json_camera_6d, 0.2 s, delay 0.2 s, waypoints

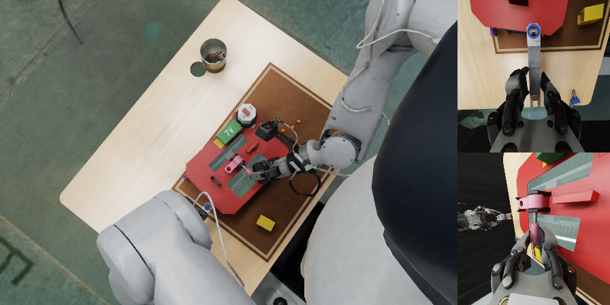R 68 61 1023, -80 29 52, 45 -29 85, 15. L -99 199 980, 28 -20 94, 79 60 -10, 21. Camera 1109, 0 -17 -98
{"right": {"position": [0.068, 0.061, 1.023], "rotation": [-0.395, -0.913, -0.103, 0.447, -0.290, 0.846], "gripper": 0.015}, "left": {"position": [-0.099, 0.199, 0.980], "rotation": [0.545, -0.772, -0.327, 0.792, 0.602, -0.104], "gripper": 0.021}}

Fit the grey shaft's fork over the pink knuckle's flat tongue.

{"right": {"position": [0.068, 0.061, 1.024], "rotation": [-0.392, -0.913, -0.114, 0.437, -0.294, 0.850], "gripper": 0.000}, "left": {"position": [-0.089, 0.145, 0.964], "rotation": [0.608, -0.741, -0.285, 0.746, 0.656, -0.117], "gripper": 0.000}}
